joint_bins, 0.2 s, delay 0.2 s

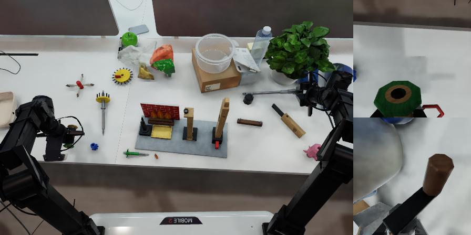R joints -27 120 90 -22 -26 62, 505 -475 85, 68 14 -72, -72 -10 -69, 22. L joints 22 107 79 -60 1 -159, 327 426 63, 1 1 -100, -1 100 1, 21. Camera -20 -14 863, 48 3 -88, -2 -100 -4

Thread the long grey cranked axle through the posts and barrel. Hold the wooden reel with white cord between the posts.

127 117 122 127 123 130 2 110 116 118 130 124 130 0
